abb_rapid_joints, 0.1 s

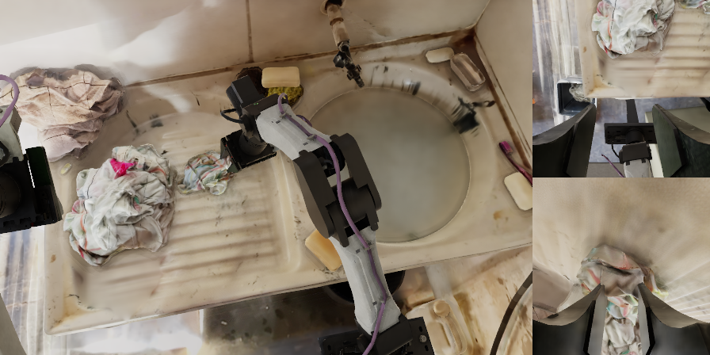R joints 18 135 100 -43 -10 92, 448 -15 -11, 14 24 -96, -94 -27 -21, 29. L joints 11 84 111 -88 6 10, 269 271 316, 49 -1 -87, -1 -100 1, 57. Camera -10 -13 946, 39 -7 -92, -19 -98 0
T_ROB_R: MoveAbsJ [18.0,134.6,100.1,-43.2,-10.3,91.9], vmax, fine, tool0;
T_ROB_R: g_MoveTo 28.9;
T_ROB_L: MoveAbsJ [11.3,84.4,111.1,-88.2,5.9,9.9], vmax, fine, tool0;
T_ROB_L: g_MoveTo 57.2;

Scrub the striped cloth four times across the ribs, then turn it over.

T_ROB_R: MoveAbsJ [15.9,145.1,113.2,-48.7,-5.2,89.8], vmax, fine, tool0;
T_ROB_R: g_MoveTo 18.3;
T_ROB_L: g_MoveTo 57.5;
